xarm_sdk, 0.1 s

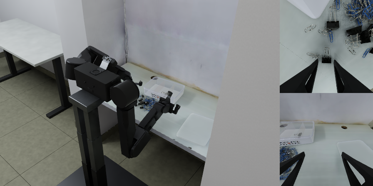R 443 -231 120, 93 0 -36, 0 -100 1, 99. L 458 168 15, 12 -13 -98, -76 -65 0, 43. Camera -818 -1002 1214, 63 53 -56, 65 -76 0
right.set_servo_cartesian([443.5, -231.5, 119.8, 179.0, -68.9, 1.0])
right.set_gripper_position(845)
left.set_servo_cartesian([457.6, 168.0, 15.4, -179.9, -10.2, -49.2])
left.set_gripper_position(366)

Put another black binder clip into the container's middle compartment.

right.set_gripper_position(844)
left.set_servo_cartesian([457.5, 167.5, 15.4, -179.7, -10.1, -49.3])
left.set_gripper_position(0)
